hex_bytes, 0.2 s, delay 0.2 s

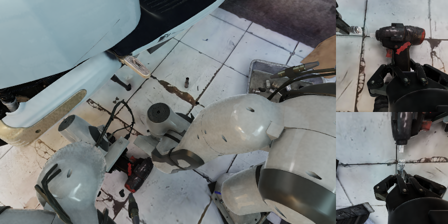R -21 898 251, 2 100 3, -81 0 59, 15. L -202 925 154, 37 90 -23, -53 0 -85, 56. Camera 963, 0 92 40, 100 0 0

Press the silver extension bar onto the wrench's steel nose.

8347FC837800800800FEC800800800800800800D1B
